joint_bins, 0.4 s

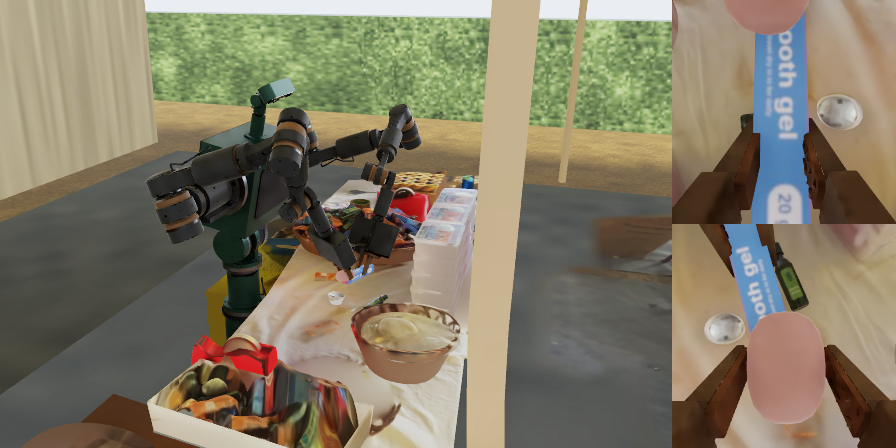R joints 32 87 127 121 34 -29 -82, 314 -72 139, 25 36 -90, 81 -59 -1, 37. L joints -31 85 26 -100 -126 38 35, 338 2 120, -17 -47 -87, -94 35 0, 18. Camera 865 -1682 906, -32 88 -34, 94 34 0

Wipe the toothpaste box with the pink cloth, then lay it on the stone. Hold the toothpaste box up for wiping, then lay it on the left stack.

129 128 127 131 128 128 127 62 128 128 128 128 128 128 128 9
